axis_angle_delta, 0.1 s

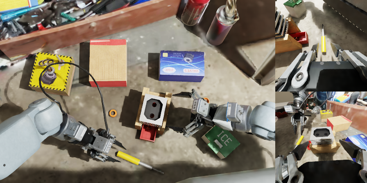R 313 -59 126, 31 81 -50, 94 -35 1, 101. L 204 110 55, -37 -64 -67, -86 50 0, 41. Camera 110 67 1177, 26 -3 -97, -13 -99 0

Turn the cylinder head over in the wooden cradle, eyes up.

right position: 0.0 2.1 -0.9; rotation: 0.42 0.37 -0.83 0.9; gripper: 10.1
left position: 0.0 0.0 0.0; gripper: 4.2
